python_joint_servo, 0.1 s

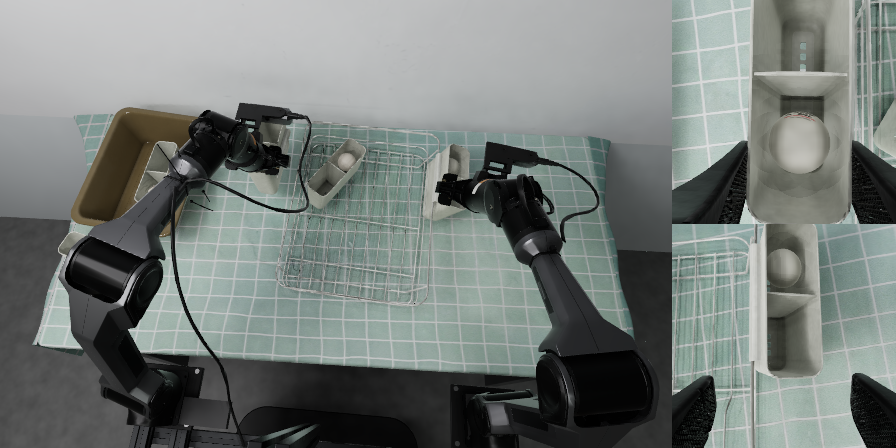R joints 8 87 -63 -1 41 19, 375 -246 178, 47 6 -88, -11 -99 -13, 74. L joints -17 111 -90 2 52 -15, 437 153 155, 39 -4 -92, -10 -100 0, 52. Camera -16 -29 908, 40 3 -92, 6 -100 0
right.servo_j([0.137, 1.513, -1.102, -0.014, 0.717, 0.334])
right.gripper.move(0.074)
left.servo_j([-0.295, 1.931, -1.573, 0.039, 0.916, -0.263])
left.gripper.move(0.052)

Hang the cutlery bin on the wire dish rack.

right.servo_j([0.132, 1.477, -1.136, -0.003, 0.778, 0.324])
left.servo_j([-0.297, 1.955, -1.646, 0.054, 0.965, -0.254])
left.gripper.move(0.036)
